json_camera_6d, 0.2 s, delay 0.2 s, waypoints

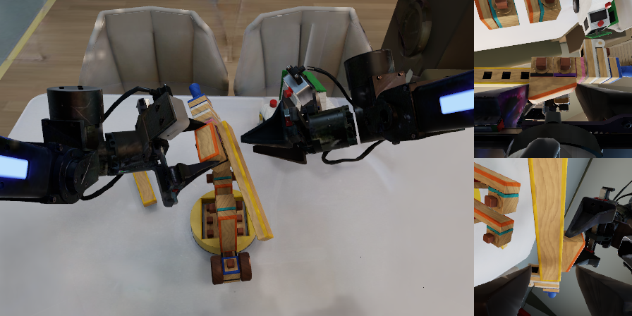R 27 -19 533, -92 17 34, -37 -26 -89, 50. L -48 -20 535, 87 -11 49, -33 -86 39, 63. Camera 702, 0 -64 -76
{"right": {"position": [0.027, -0.019, 0.533], "rotation": [0.066, 0.949, -0.307, -0.375, -0.262, -0.889], "gripper": 0.050}, "left": {"position": [-0.048, -0.020, 0.535], "rotation": [-0.376, 0.498, 0.782, -0.326, -0.861, 0.391], "gripper": 0.063}}

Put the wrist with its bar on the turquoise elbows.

{"right": {"position": [0.028, -0.020, 0.533], "rotation": [0.073, 0.949, -0.308, -0.379, -0.260, -0.888], "gripper": 0.049}, "left": {"position": [-0.046, -0.025, 0.528], "rotation": [-0.363, 0.482, 0.798, -0.317, -0.869, 0.380], "gripper": 0.023}}
